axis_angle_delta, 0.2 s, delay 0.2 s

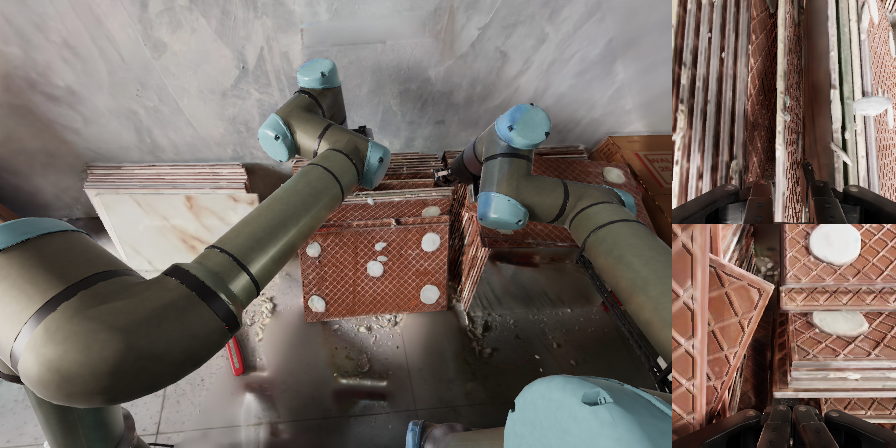R 610 -308 240, 37 1 -93, -2 100 0, 0. L 614 -45 222, -10 -21 -97, -99 -2 11, 21. Camera 126 26 858, 52 -6 -85, -6 -100 3

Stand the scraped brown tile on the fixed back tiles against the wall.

right rotation: -0.19 -0.91 0.37 0.1; gripper: 0.0
left position: -0.1 -1.5 -0.1; rotation: 0.08 1.00 0.02 0.5
